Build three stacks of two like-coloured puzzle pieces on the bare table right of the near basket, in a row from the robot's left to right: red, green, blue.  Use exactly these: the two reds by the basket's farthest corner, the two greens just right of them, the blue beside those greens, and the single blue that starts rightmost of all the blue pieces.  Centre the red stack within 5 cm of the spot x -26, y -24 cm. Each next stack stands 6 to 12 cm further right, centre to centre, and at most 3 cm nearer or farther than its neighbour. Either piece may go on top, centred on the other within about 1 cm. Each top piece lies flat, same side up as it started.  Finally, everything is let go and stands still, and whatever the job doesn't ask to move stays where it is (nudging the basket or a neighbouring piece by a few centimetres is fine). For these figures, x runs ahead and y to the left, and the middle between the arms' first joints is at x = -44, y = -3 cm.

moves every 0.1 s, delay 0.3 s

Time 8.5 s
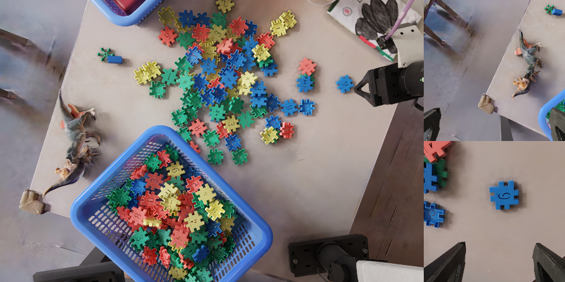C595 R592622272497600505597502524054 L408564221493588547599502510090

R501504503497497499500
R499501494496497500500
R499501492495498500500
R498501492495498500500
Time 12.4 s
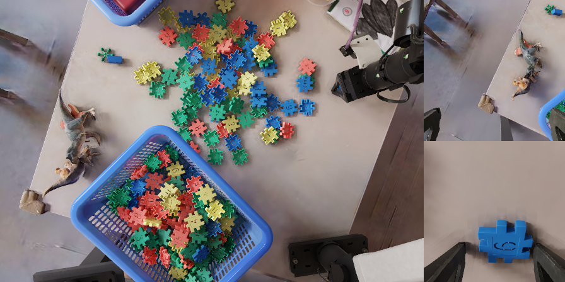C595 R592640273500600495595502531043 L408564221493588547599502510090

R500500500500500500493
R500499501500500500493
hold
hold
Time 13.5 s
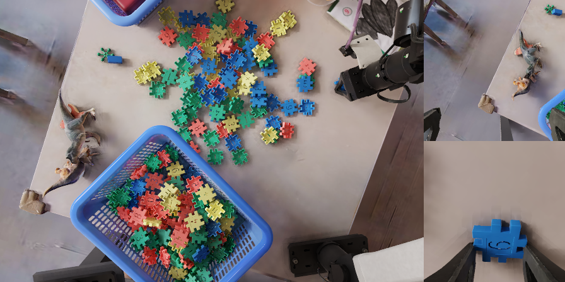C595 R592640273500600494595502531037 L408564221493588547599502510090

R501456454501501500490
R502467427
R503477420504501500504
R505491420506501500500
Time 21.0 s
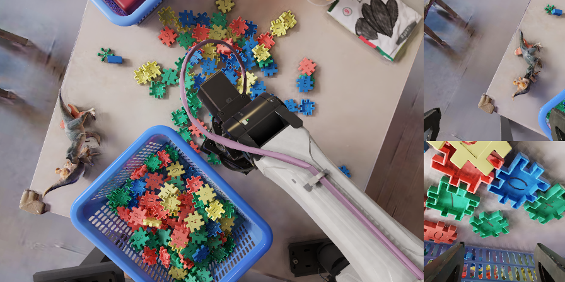C595 R513632233486594469587497451055 L408564221493588547599502510090

R496519495
R497517494
R497515495
R498510498
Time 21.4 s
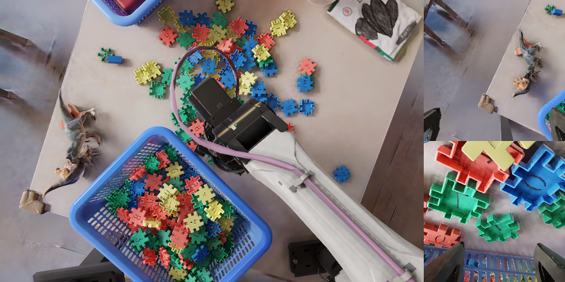C595 R510634232486594470588497452055 L408564221493588547599502510090

R499507499
R499506499
R500506498
R500506498
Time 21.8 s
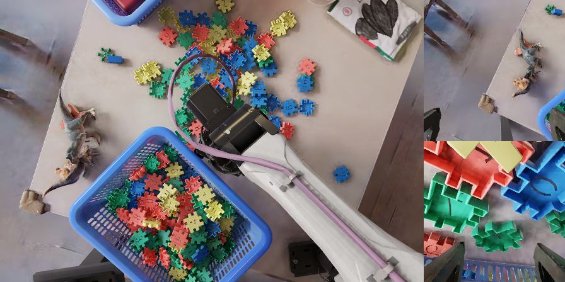C595 R510637231487594470588497452055 L408564221493588547599502510090

R500504498
R499502499
hold
hold
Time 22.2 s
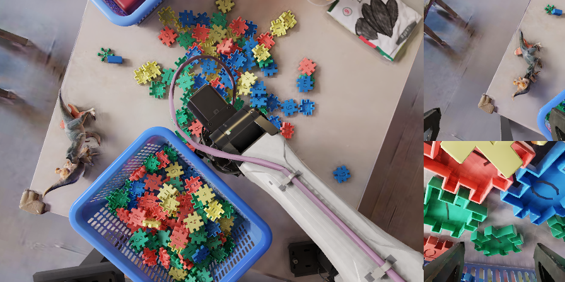C595 R510639231486594470588497452055 L408564221493588547599502510090

hold
hold
hold
R501500500500500500474
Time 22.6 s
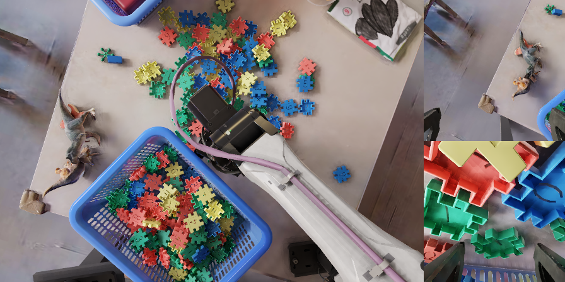C595 R510639231486594470588498452055 L408564221493588547599502510090

R501500500500500500474
R501500500500500500486
R500499500500500500491
R500499500500500500491
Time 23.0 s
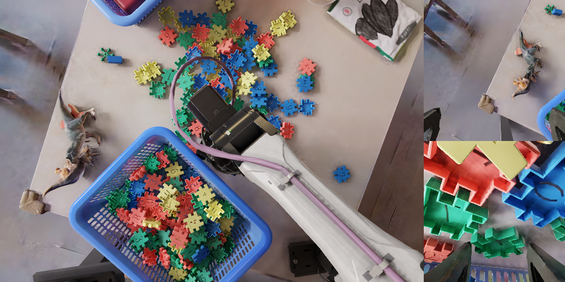C595 R510639230486594470588498452042 L408564221493588547599502510090

R500500500500500500491
hold
R500500501
R500499500
R500500500
R500496501
R499491502
R502479505
R504466510
R523457508
R543453503
R566464490
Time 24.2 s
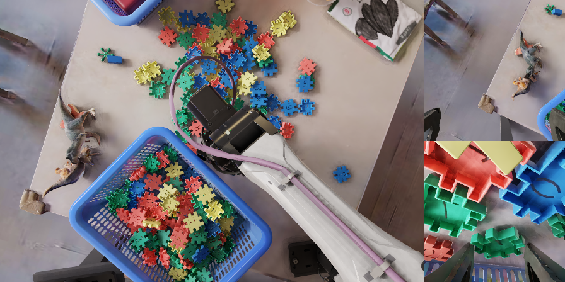C595 R510637230486594469588497452040 L408564221493588547599502510090

R577475481
R580489474501497500490
R578496475501495500490
R576497479503495501490
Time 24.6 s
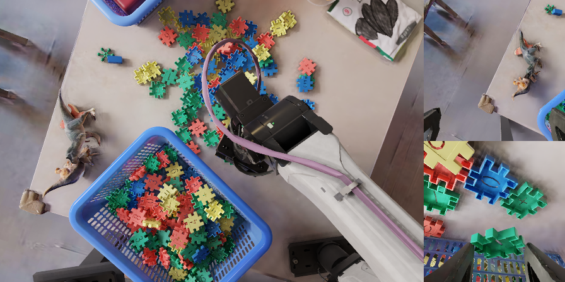C595 R522628231484594469586498449040 L408564221493588547599502510090

R575497482505494501490
R570500483505493501490
R566503484505492500490
R550512487504492500490
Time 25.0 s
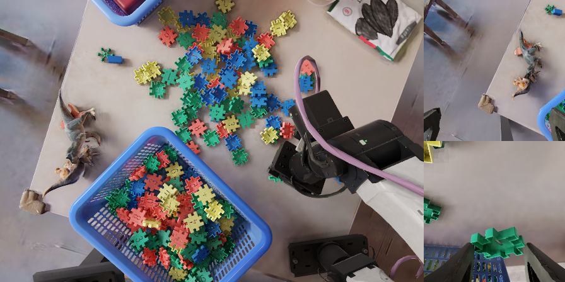C595 R548627221483592466585496447040 L408564221493588547599502510090

R537519491504492499490
R521520498505492499490
R511519504506493500490
R506517507505495500490
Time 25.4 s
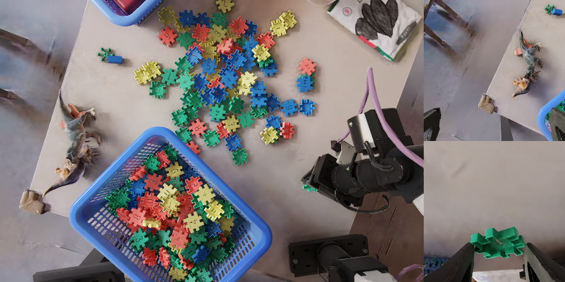C595 R567630215482592466584497447040 L408564221493588547599502510090

R505516506504497499490
R505512506503498499490
R504509505502498499490
R504505504
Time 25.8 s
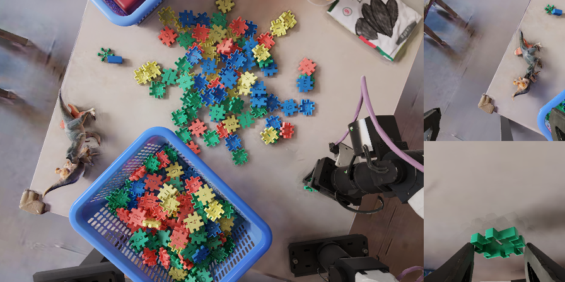C595 R570636213483593467587499451040 L408564221493588547599502510090

R504503503
R504501502
R504501501
R504500501
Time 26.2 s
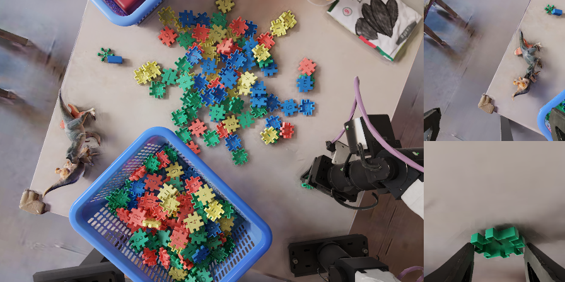C595 R570638214483593468588500452040 L408564221493588547599502510090

R504500500
R504500500
R503500500
hold
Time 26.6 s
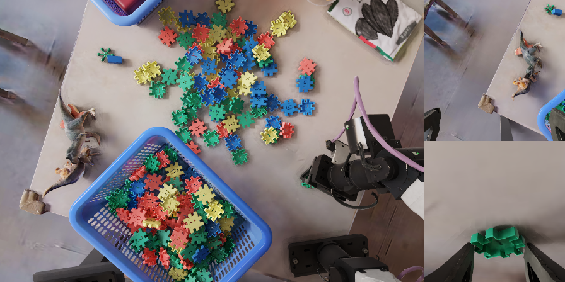C595 R570639215483594469588500452040 L408564221493588547599502510090

hold
hold
hold
R500500500500501500514
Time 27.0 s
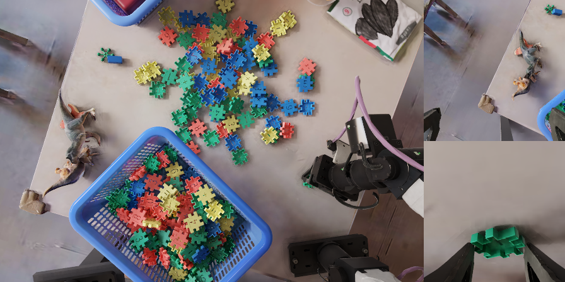C595 R571639215484594469588499453040 L408564221493588547599502510090

R500500500500501500509
R500500500500501500505
hold
hold
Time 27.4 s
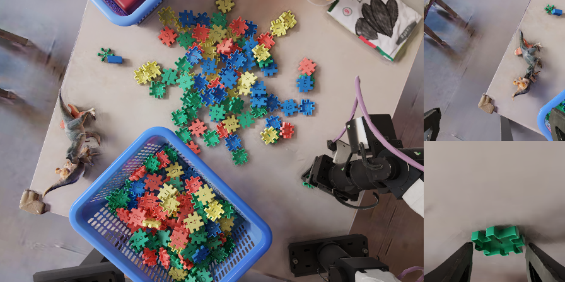C595 R571639215484594469588499453046 L408564221493588547599502510090

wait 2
R499496501
R499492501
R498477501
R497463502501502499500
R476459512503506498500
R456462519504511497500
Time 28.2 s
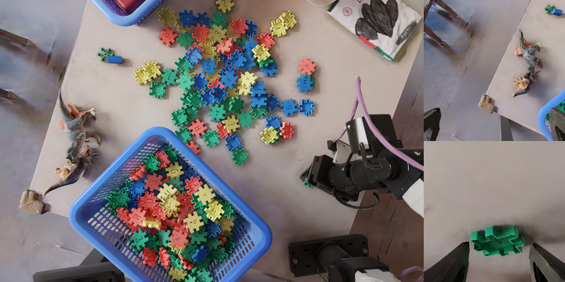C595 R571639214484594469588499453048 L408564221493588547599502510090

R436477523503516496500
R428487526503523496500
R426495530503528495500
R424500535505531495500
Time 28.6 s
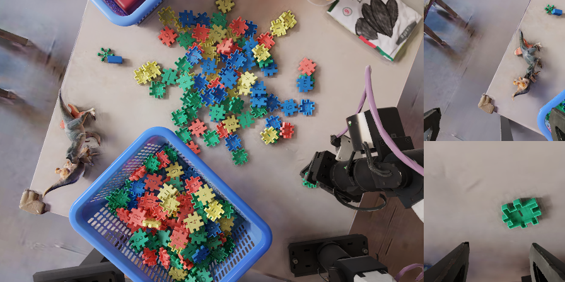C595 R563629220486596475587499450048 L408564221493588547599502510090

R423500539507531496500
R423499541508530496500
R427501539507527496500
R431503537507524496500
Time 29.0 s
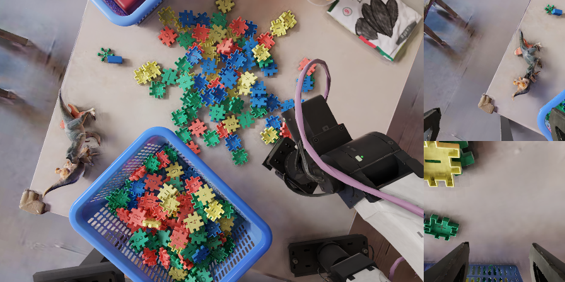C595 R540628228488597480576495435048 L408564221493588547599502510090

R446507528505518497500
R459509521504513498500
R478507512502508498500
R489503508502505498500
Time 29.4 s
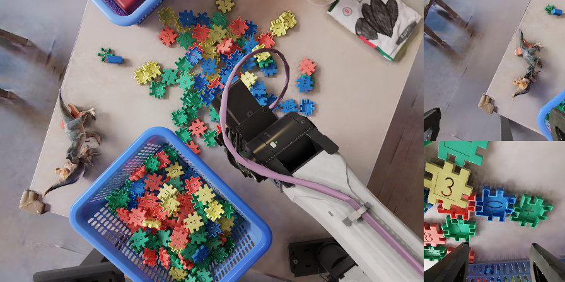C595 R517629239488599488560497420048 L408564221493588547599502510090

R494499506502503499500
R495498505
R495498504
R495498504
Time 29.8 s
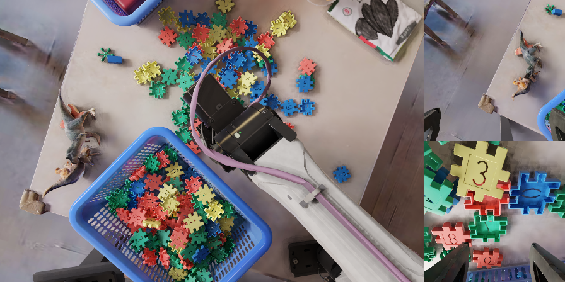C595 R510632242489599490552497415048 L408564221493588547599502510090

R496499503
R497500500
hold
hold
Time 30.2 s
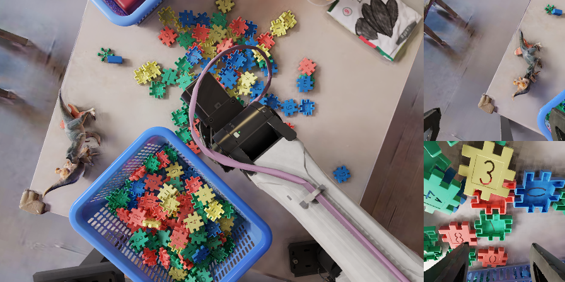C595 R509631243489599491551498414048 L408564221493588547599502510090

hold
hold
hold
R500505500
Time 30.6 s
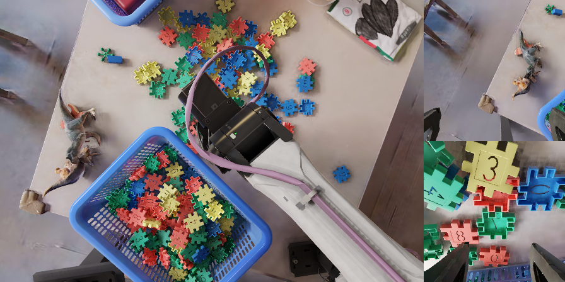C595 R509631243489599492552498414048 L408564221493588547599502510090

R500510501
R500513501
R499514501
R499512501
R500512500
R500509499
R501507499
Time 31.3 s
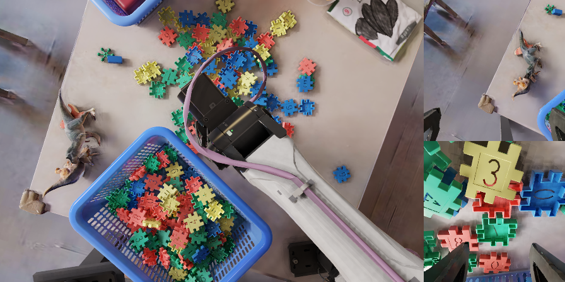C595 R509634243490599491552498414048 L408564221493588547599502510090

R501506499
R501505498
R501505498
R501505498
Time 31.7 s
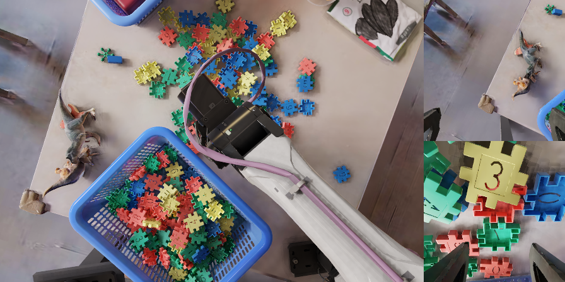C595 R508635244490599492552498414048 L408564221493588547599502510090

R501504499
R500502500
hold
hold
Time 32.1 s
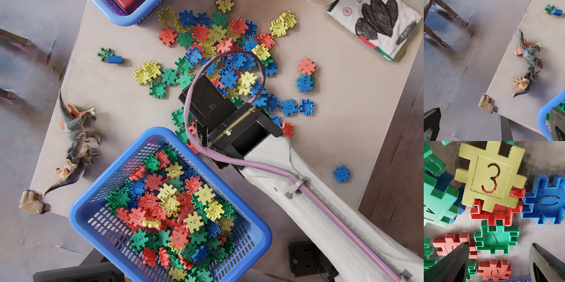C595 R509636243490599491552498414048 L408564221493588547599502510090

hold
hold
hold
R501503500
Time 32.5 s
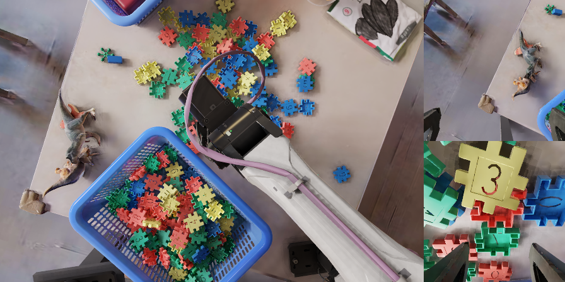C595 R509637243489599492552498414048 L408564221493588547599502510090

R501505501
R501506501
R500507501
R500505501
R500503501
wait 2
